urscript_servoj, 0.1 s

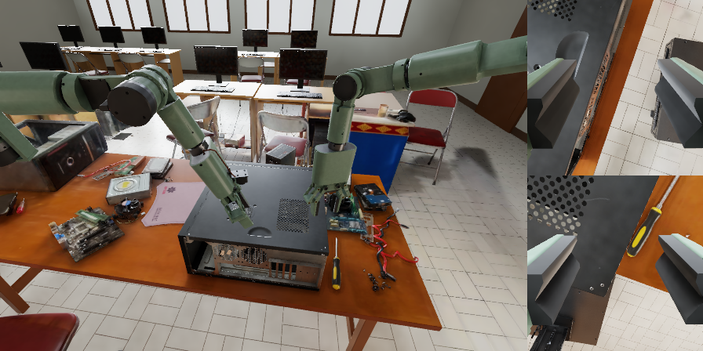R joints 24 78 -36 -59 134 71 34, 623 -175 258, -1 0 -100, 24 -97 0, 49. L joints -13 65 -8 -99 -100 67 -11, 537 39 320, 7 -41 -91, -98 -18 0, 49. Torso joints 597. Base. Head 0 34. Camera 97 0 726, 83 -1 -56, 0 -100 1
servoj([0.4270, 1.3557, -0.6313, -1.0370, 2.3401, 1.2396, 0.5906]) # right
rq_move(89) # right
servoj([-0.2289, 1.1304, -0.1473, -1.7236, -1.7410, 1.1649, -0.1951]) # left
rq_move(90) # left
set_torso([0.597])
set_base([0.000, 0.000, 0.0000])
set_head([0.0002, 0.5884])

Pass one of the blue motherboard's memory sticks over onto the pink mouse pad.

rq_move(85) # right
rq_move(85) # left
set_base([0.009, 0.002, -0.0076])
